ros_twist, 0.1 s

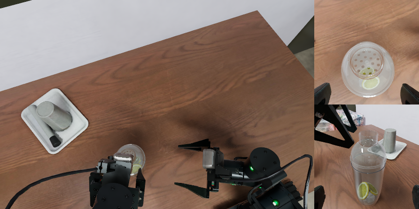R 195 -96 216, 49 86 -13, 87 -49 0, 90. L 235 46 228, 63 -34 -70, -48 -87 -2, 74. Camera 155 -14 760, 38 -14 -91, -37 -93 0

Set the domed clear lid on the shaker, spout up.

right_twist: {linear: {x: 0.000, y: 0.000, z: 0.000}, angular: {x: 0.00, y: 0.00, z: 0.00}}
right_gripper: {position: 0.091}
left_twist: {linear: {x: -0.057, y: 0.027, z: 0.055}, angular: {x: -0.05, y: -0.07, z: 0.00}}
left_gripper: {position: 0.075}
